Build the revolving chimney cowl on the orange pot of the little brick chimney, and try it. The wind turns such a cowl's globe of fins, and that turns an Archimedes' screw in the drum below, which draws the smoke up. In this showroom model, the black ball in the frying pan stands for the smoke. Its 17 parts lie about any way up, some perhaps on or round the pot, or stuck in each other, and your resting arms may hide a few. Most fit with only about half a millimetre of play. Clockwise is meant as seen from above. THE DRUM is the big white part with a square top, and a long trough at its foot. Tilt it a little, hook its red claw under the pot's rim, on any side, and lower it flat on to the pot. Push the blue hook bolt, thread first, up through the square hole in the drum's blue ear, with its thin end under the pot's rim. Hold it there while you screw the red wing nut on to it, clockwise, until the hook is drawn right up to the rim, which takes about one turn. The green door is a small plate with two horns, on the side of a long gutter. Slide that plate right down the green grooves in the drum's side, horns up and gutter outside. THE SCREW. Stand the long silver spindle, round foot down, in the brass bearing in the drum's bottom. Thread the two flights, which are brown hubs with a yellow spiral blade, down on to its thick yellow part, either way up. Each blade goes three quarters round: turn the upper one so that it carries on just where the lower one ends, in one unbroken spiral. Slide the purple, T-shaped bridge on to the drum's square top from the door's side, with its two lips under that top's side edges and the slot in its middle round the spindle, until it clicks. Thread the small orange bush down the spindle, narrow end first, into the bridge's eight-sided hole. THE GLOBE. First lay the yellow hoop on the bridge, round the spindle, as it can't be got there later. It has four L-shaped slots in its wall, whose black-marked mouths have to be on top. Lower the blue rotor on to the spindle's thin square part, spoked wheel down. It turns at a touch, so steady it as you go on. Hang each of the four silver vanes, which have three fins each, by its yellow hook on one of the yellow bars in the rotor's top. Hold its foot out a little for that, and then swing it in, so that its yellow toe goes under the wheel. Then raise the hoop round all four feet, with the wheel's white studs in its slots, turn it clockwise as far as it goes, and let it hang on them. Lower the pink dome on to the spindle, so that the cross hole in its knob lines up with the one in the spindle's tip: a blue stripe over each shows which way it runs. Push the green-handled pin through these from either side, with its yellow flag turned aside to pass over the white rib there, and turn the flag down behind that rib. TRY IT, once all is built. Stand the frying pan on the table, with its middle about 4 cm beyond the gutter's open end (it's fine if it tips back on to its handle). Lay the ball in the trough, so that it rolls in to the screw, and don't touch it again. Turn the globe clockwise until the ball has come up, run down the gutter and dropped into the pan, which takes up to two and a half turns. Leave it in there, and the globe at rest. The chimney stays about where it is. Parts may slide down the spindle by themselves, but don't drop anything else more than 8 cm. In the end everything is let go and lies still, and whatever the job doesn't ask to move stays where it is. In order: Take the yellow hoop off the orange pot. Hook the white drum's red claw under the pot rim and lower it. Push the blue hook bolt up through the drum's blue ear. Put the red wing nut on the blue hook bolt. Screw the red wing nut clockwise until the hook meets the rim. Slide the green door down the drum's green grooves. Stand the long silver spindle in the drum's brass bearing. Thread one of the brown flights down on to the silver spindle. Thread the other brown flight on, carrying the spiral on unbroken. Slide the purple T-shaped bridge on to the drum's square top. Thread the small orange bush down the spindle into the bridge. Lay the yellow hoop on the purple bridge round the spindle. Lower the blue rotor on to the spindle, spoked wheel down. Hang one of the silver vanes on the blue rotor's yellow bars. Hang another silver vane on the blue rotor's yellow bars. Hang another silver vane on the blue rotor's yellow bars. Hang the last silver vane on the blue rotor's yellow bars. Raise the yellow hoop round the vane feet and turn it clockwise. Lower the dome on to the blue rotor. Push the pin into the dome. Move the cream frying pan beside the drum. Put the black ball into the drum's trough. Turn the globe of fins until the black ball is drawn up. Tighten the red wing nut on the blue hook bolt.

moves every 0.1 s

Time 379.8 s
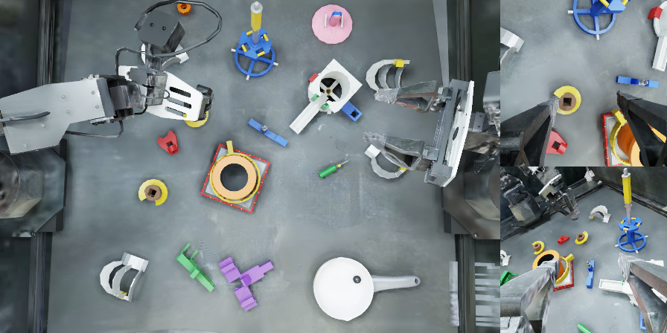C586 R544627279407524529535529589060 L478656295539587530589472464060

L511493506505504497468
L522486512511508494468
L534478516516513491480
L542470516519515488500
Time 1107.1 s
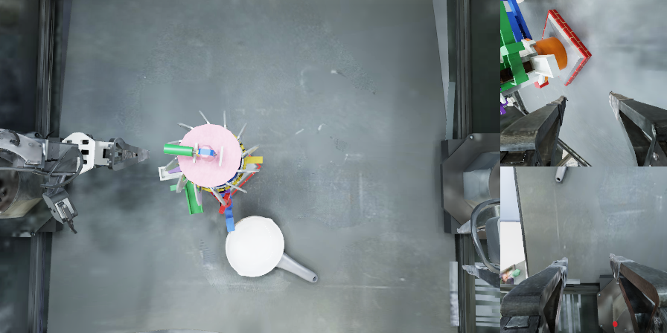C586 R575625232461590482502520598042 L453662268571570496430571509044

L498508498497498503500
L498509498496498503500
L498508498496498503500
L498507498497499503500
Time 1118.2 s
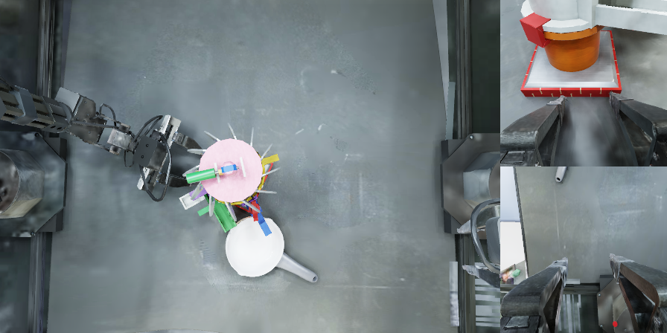C586 R575625232461590482502520598042 L480681261586539467464500407044

L500502481499500501500
L499502483
L498502485
L497502488
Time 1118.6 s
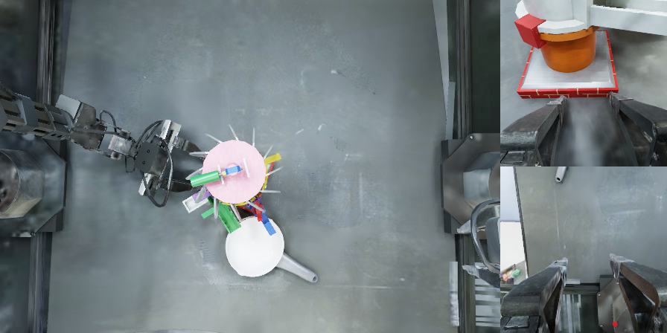C586 R575625232461590482502520598042 L481681259587539469466500406044

L497502489
L497502489
L497502489
L497503489
L498501489
L497502489
L497503489499502501500
L497502489
L497502489
L498502488499503501500
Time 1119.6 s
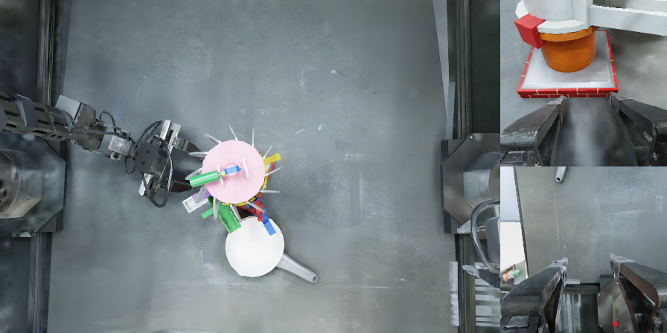C586 R575625232461590482502520598042 L481681259587539469466501406044

L497502489499503501500
L491499493499503501500
L484497499
L479494504498501502500
L477492508498499503500
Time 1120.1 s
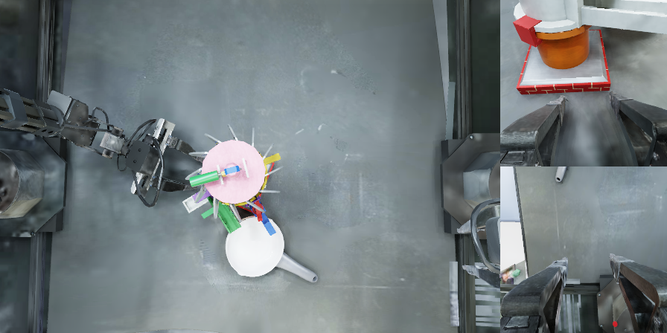C586 R575625232461590482502520598042 L476679260586539466463501407044

L478490507497499504487
L480490505496500506487
L484489507495498509492
L487488509496497512500
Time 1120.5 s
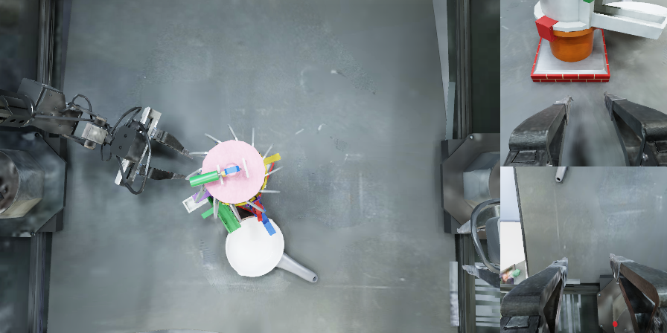C586 R575625232461590482502520598042 L472675263584542466465495406032

L491487515498493514500
L494485521500490515500
L501480531502485513500
L506477539504482511500
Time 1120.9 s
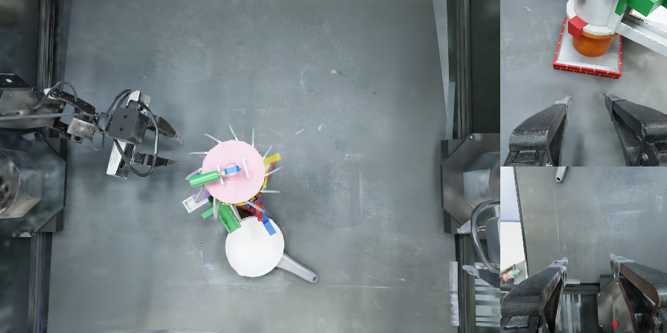C586 R575625232461590482502520598042 L469667271579557478481488403032

L513472549505477506500
L519469555506474503500
L525465558504471500500
L531462558503470497500
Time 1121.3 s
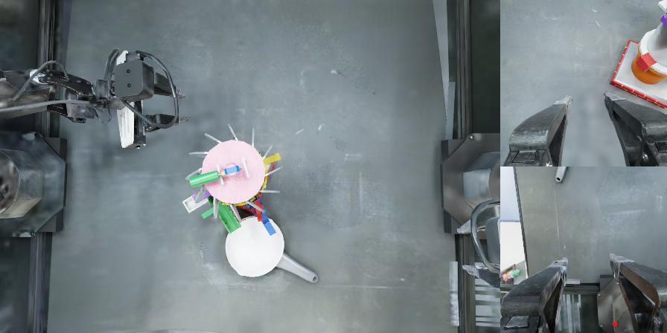C586 R575625232461590482502520598042 L475656291580560508515493401032

L534462556500469495500
L535461555498469494500
L532461550495468493500
L530463546494468493500
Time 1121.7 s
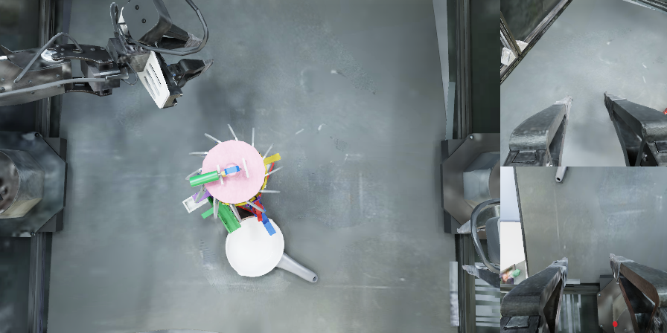C586 R575625232461590482502520598042 L485641311575554537551488415032

L526464538492468492500
L524464533490469491500
L521466524487470490500
L518468518486470490500
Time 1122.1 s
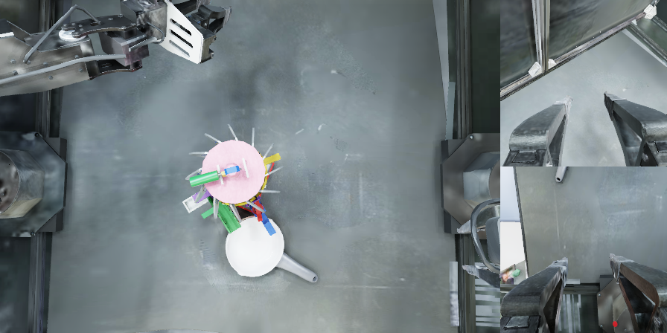C586 R575625232461590482502520598042 L490629322565552556574474438032

L516471510484471490500
L515473503483472490500
L513477493481473491500
L513478486480474491500
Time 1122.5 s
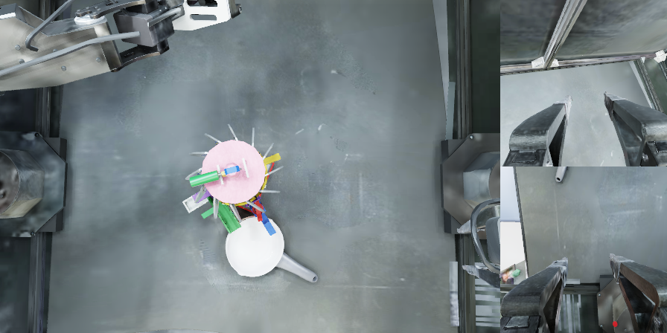C586 R575625232461590482502520598042 L494619325549557566585454476032

L512482477478476493500
L510483471476477493500
L509484461475478495500
L508484454474479496500
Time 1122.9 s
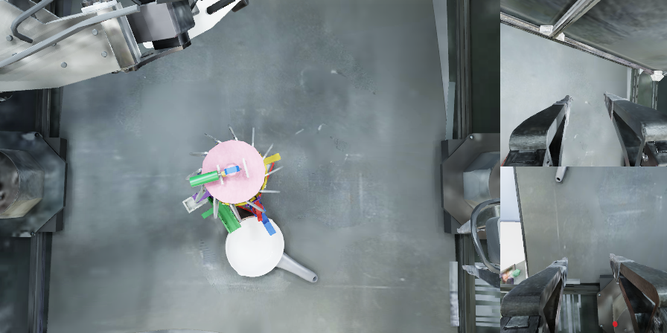C586 R575625232461590482502520598042 L495612317536571561581445517032

L506484444473481498500
L504486437472483500500
L501486432472484503500
L500485429472486504500
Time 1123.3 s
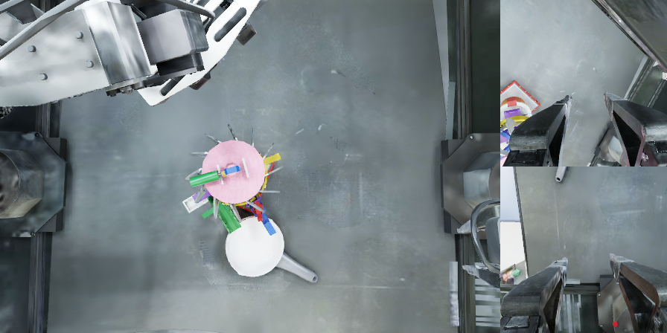C586 R575625232461590482502520598042 L496605295524590538571458557032

L499489431474488506500
L498492433476488507500
L499497440480488508500
L502502446483488508500
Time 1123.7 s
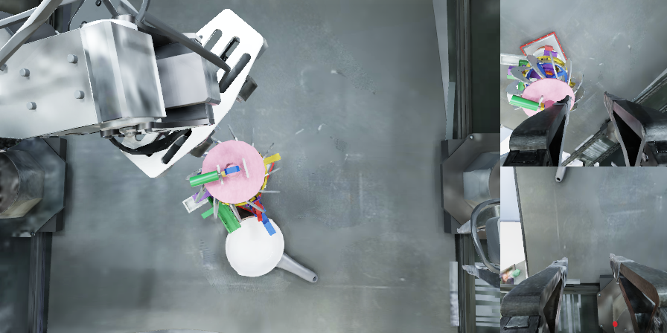C586 R575625232461590482502520598042 L495602274513598515561480577032

L504506455486489508500
L504509461489489508500
L504510468491490508500
L503508471493492508500
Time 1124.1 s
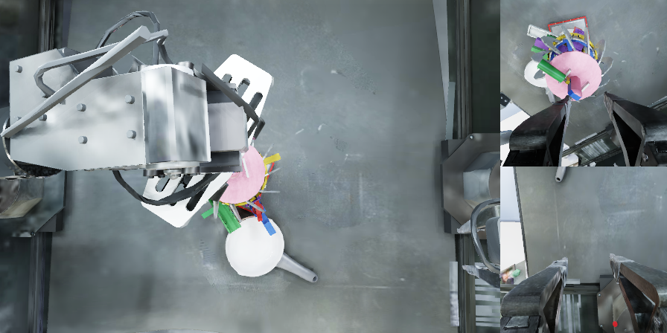C586 R575625232461590482502520598042 L496604264505600504551494586032

L503506479496496505500
L501504487498499503500
L501502492
L500502493
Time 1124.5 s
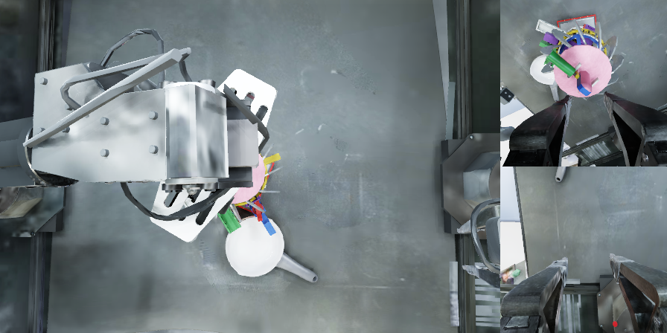C586 R575625232461590482502520598042 L496605260501600501548499588032

L500503494
L500503495
L500502494
L500502494
L500503495
L500502494
L500503495
L500502494
L500502494
L500502494
L500503494
L500502495
L500502495
L500501495
L500502495
L500502495
L500501496
hold
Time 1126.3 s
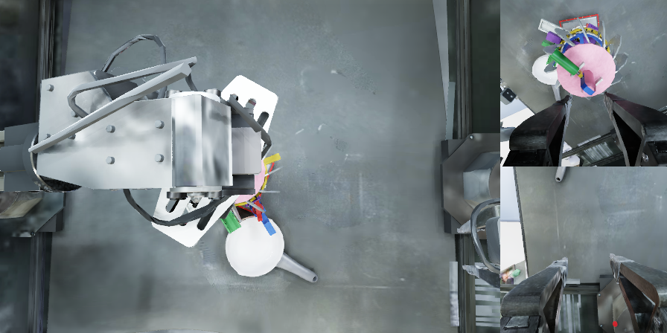C586 R575625232461590482502520598042 L496605259500600500549500587032

hold
hold
L500504500
L498508500
L498511500
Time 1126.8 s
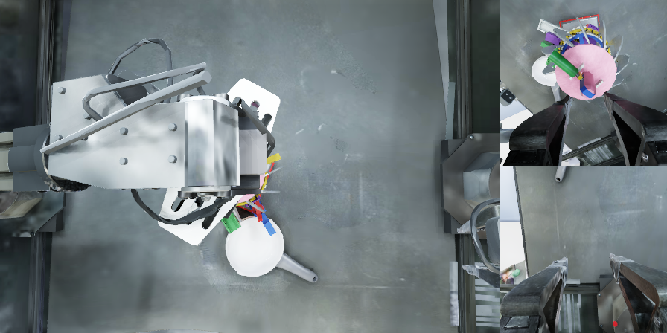C586 R575625232461590482502520598042 L497607259500600500548500587032

L497508501
L496503501
L496503502
L497502501
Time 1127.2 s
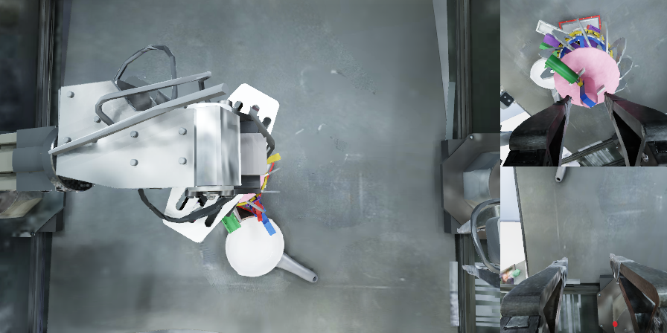C586 R575625232461590482502520598042 L497611259499600500548500587032

L497503502
L497502502
L496499502
L497496501
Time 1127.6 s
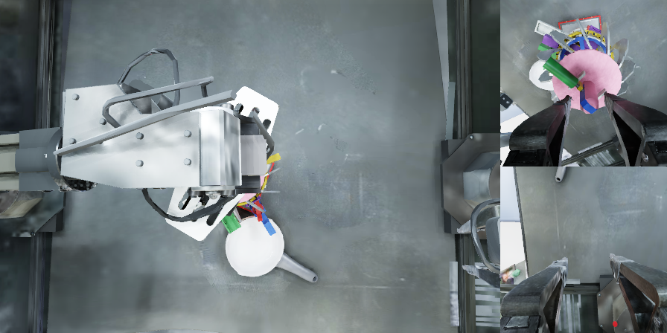C586 R575625232461590482502520598042 L497614259499600500548500587032

L497495501500501499468
L497494501500501499468
L496495501500500499482
L497495502500500499484
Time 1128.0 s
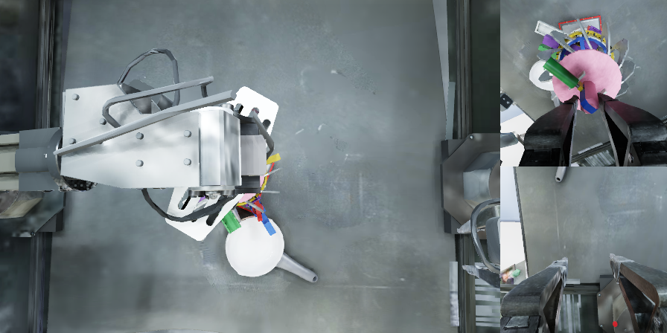C586 R575625232461590482502520598042 L497614259499600500548500587017

L497494502500500498484
L497495502500500499484
L497495502
L497495502
L497494501
L497494502
L497495502
L498495501
L498495501
L498494501
L498494502
L498494502
L498496502
L498495501
L498496501
L498495501
L498495501
L498495500
L498494500
L498494502
L498495501
L498495501
L498495501
L498495501
L498495501
L498495501
L498496501
L498496500
L498496501
L498496501
L498496501500503499490
L498497501500506499490
L499498501500508498490
L498498501500508499490
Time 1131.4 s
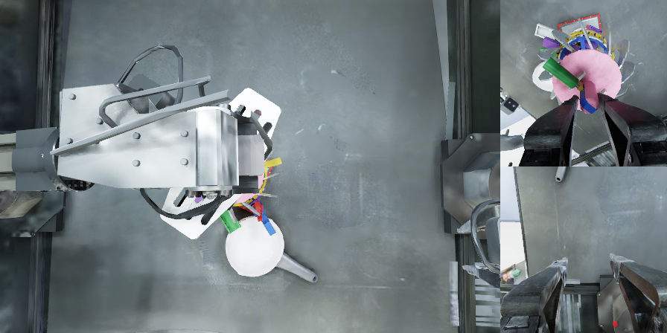C586 R575625232461590482502520598042 L496613259499600500555500583017

L498498501500508499490
L498498501500508499490
L498497502500508499490
L498498502500508499490
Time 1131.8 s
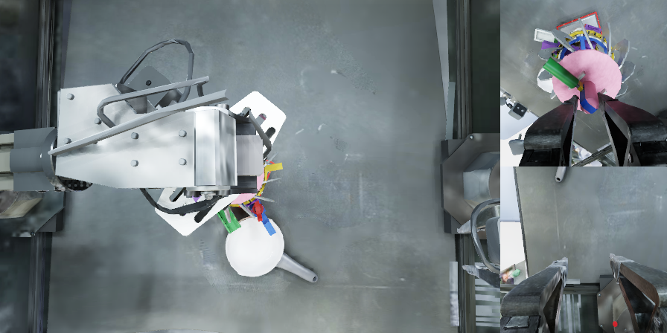C586 R575625232461590482502520598042 L496613258500600500564500577017

L498498501500508500490
L498497502500507500490
L499499502500507500490
L500498503500508499490
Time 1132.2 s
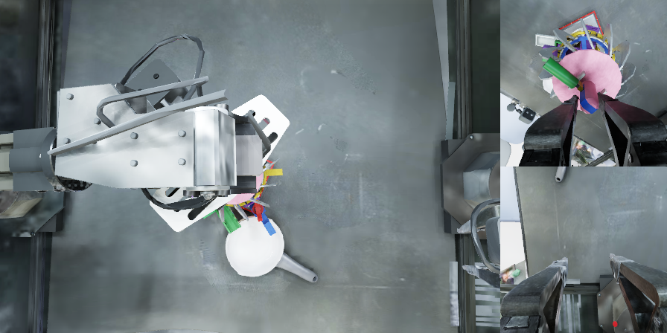C586 R575625232461590482502520598042 L496613258500600500572500570017

L500498503500508499490
L500497503500507499490
L500498503500507499490
L500498503500507499490
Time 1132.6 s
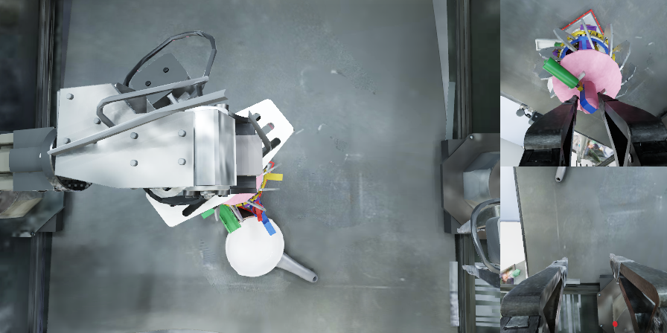C586 R575625232461590482502520598042 L496613258500600500578500562017

L500498503500508499490
L500498503500508499490
L500499503500507500490
L501497502500507499490
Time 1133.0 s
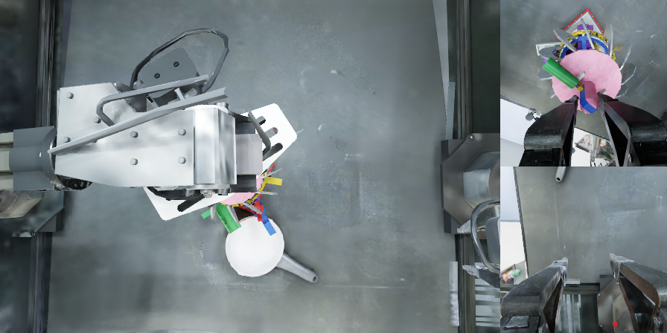C586 R575625232461590482502520598042 L496613258500600500585500553017

L500498503500507500490
L501498503500508499490
L501499503500508500490
L501499503501508499490
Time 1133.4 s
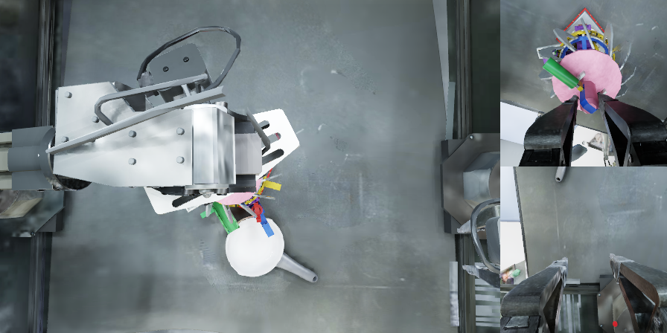C586 R575625232461590482502520598042 L495613258500600500590500544017

L502500503501504499490
L502500503
L501500503
L501500503
L501500503
L500500503
L500499502
L500499503
L500500502
hold
L500500502500506500490
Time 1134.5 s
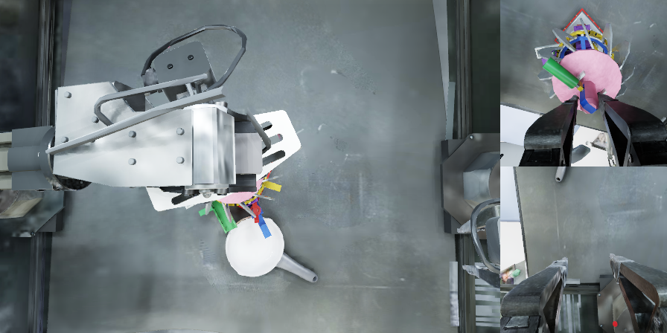C586 R575625232461590482502520598042 L496613258501600500591499541017

L500501502500512501490
L499502502500515501490
L501502502500515500490
L501502502500515500490
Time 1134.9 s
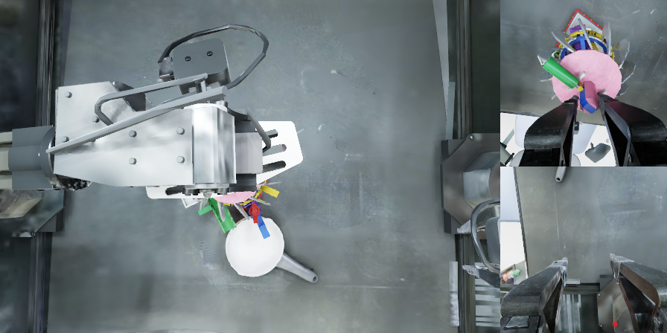C586 R575625232461590482502520598042 L496613258501600500597499522017

L501502502500515500490
L501502502500515500490
L501502501500516500490
L501502502500516501490
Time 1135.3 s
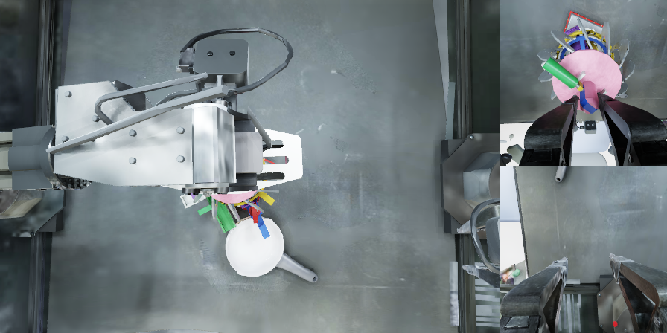C586 R575625232461590482502520598042 L495613258501600500600499504017

L501502502500516501490
L502502501500515501490
L501501502500515500490
L502502501500515500490
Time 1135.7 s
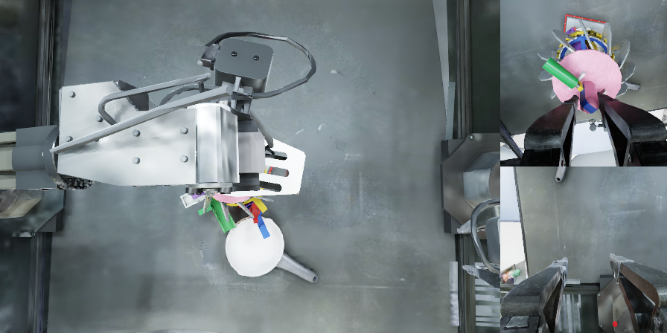C586 R575625232461590482502520598042 L495613259501600500598499481017

L502501501500516500490
L502502501500516501490
L502501501500515500490
L502502501500515500490
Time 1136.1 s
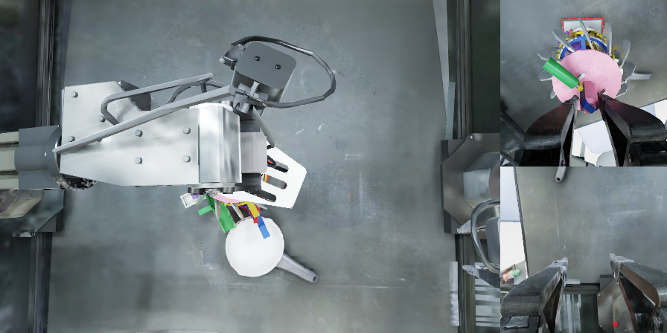C586 R575625232461590482502520598042 L495613259501600500592500461017

L502502501500515500490
L501502501500516501490
L502501501500516500490
L502502501500516500490
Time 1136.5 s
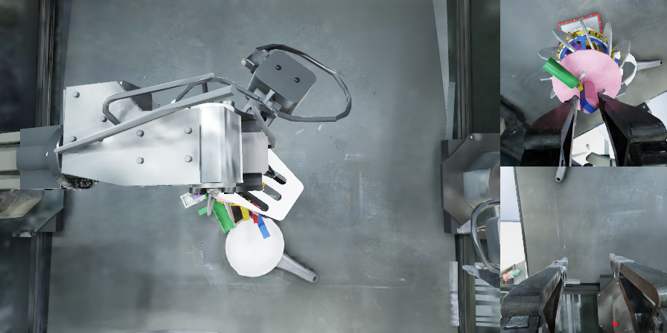C586 R575625232461590482502520598042 L495613259501600500583500445017

L502502501500515500490
L502502501500516501490
L502502501500516500490
L503502500500516500490
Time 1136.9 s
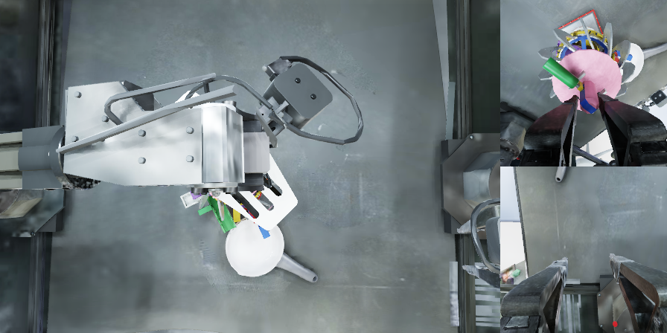C586 R575625232461590482502520598042 L495613259500600500568500427017

L502501500500516500490
L502502500500516500490
L503502500500516500490
L502502500500515500490
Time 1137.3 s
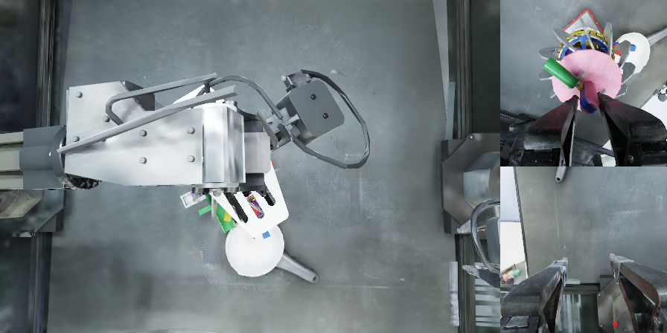C586 R575625232461590482502520598042 L495613259501600500552500414017

L503501499500516500490
L502501499500510500490
L502502499500504500490
L502501499
